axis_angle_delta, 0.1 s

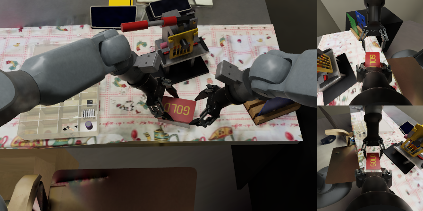R 521 -119 57, 17 48 -86, 95 -32 0, 83. L 542 -67 41, -15 -55 -82, -95 31 -3, 75. Camera 111 13 876, 47 -3 -88, -7 -100 0

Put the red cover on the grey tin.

right rotation: -0.70 0.39 -0.60 0.1; gripper: 8.3
left position: 0.1 -0.4 0.0; rotation: 0.99 -0.02 0.14 0.9; gripper: 3.4
